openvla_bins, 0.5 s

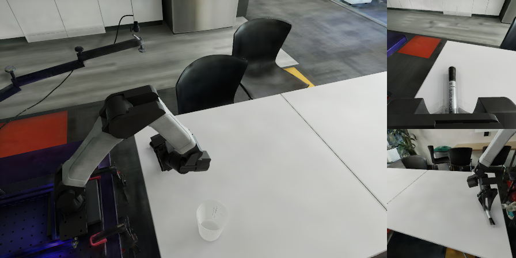R -115 119 929, -51 -18 84, 82 -40 41, 26. Camera 773, 2 -69 -73

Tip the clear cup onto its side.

146 122 66 88 155 137 89
